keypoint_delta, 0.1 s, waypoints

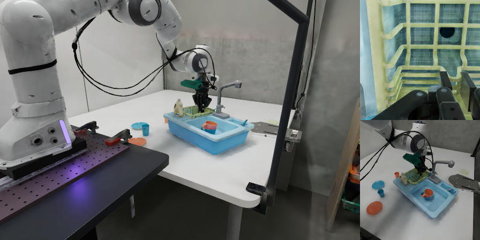R 118 358 1138, 0 100 0, -60 0 80, 16. Camera 454, 0 34 94, 100 0 0

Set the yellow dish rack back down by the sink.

R500506500490500513509500487
